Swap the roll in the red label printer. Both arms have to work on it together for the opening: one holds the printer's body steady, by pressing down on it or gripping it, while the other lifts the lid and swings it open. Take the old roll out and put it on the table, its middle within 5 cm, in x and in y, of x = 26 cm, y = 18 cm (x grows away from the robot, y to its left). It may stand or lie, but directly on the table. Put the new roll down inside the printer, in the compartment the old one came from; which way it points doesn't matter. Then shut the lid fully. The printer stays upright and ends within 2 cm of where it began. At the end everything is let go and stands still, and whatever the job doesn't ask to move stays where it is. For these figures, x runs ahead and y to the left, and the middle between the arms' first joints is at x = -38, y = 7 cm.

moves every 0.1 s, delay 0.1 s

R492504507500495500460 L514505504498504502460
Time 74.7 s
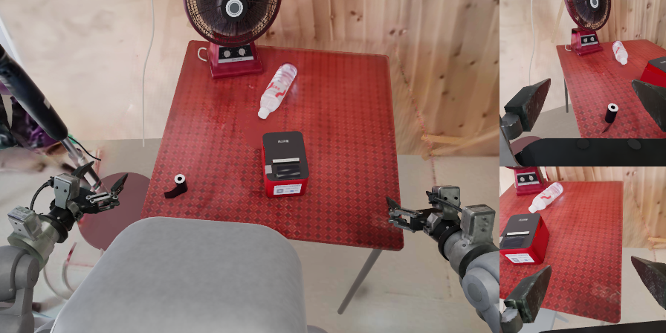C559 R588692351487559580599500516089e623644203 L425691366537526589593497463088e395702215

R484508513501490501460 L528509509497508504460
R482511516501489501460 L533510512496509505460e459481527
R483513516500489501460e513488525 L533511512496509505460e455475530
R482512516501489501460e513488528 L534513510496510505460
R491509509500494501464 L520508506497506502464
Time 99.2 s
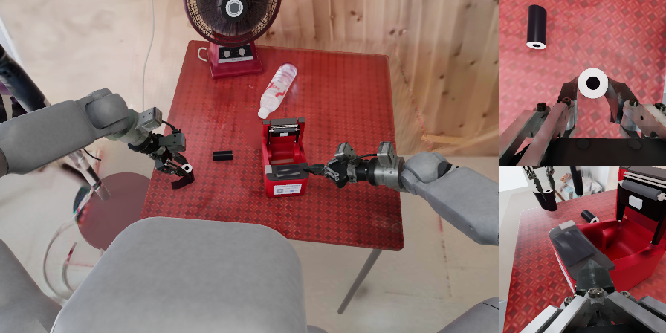C559 R537725386417546530534500594000e622639291 L463734388550587502507499400028e381628319

R503507498 L532486507e511504510
R503507498 L534487506
R502507498 L534487506
R503507498 L533487507
R503507498 L532486508501499500490
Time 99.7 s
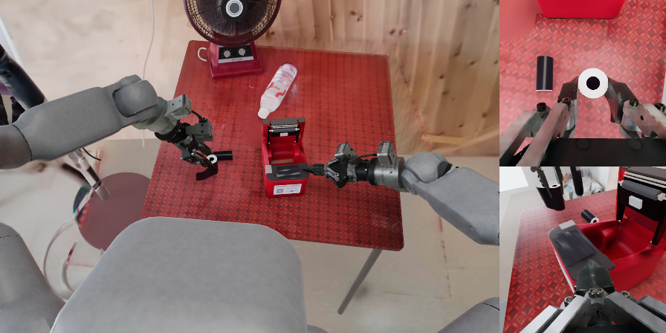C559 R537725386417546530534500594000e622639291 L480727391550587502507499400028e389628326

R502507498 L533485508
R502507498 L533485508
R503507498 L533487508
R503507498 L533488509
R503507498 L534489509
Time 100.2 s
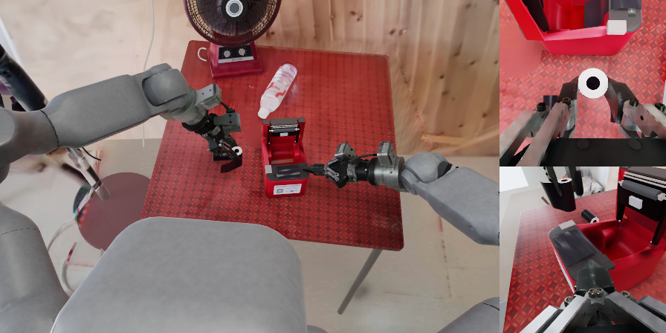C559 R537725386417546530534500594000e622639291 L499721394550587503508499400028e400626333

R503507498 L534493509
R502507498 L534496509
R502507498 L534497509500499500490
R503507498 L534499510e532496511
R503507498 L535501510e534496510
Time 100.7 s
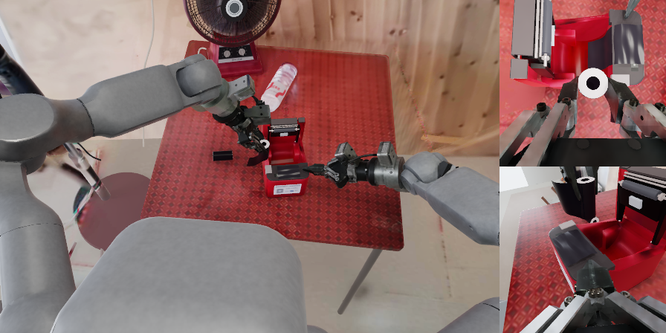C559 R537725386417546530534500594000e622639291 L518718397550586503508499400028e414627339

R502507498 L531503511
R503507498 L523515510
R503507498 L515527507
R502507498 L510530504
R502507498 L505518503
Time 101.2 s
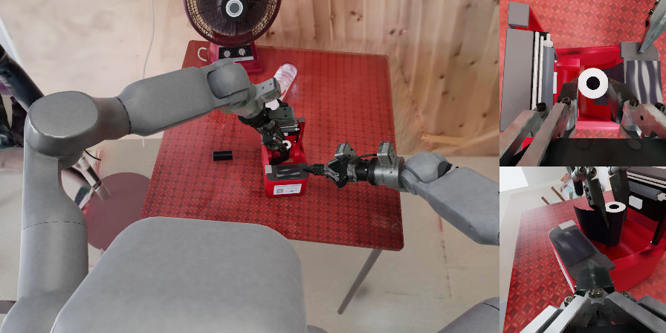C559 R537725386417546530534500594000e622639291 L529727400550587503508499400028e425630343

R503507498 L501514503
R503507498 L499515504
R502507498 L499517501
R502507498 L499514501e504502501
R503507498 L500508502e504499501
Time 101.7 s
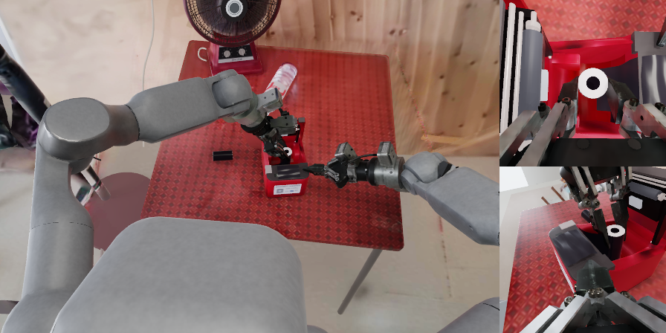C559 R537725386417546530534500594000e622639291 L529734400550586503508499400028e428634343

R503507498 L499507503
R502507498 L500505503
R502507498 L500508502
R503507498 L500509501
R503507498 L499508502
